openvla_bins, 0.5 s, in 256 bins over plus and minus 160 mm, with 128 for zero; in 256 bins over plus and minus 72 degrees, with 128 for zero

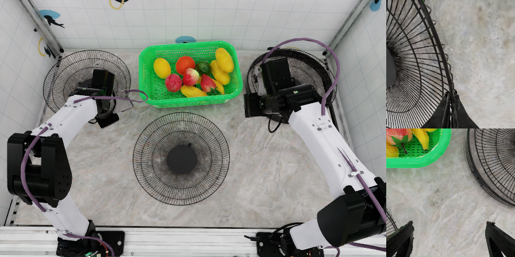R 197 -72 779, -7 -5 100, 99 -8 7, 66. L -315 -49 905, -26 11 96, 48 88 3, 3. Camera 857, 0 -42 -91

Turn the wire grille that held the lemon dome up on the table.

118 142 115 150 99 134 186 149 120 38 151 156 98 0
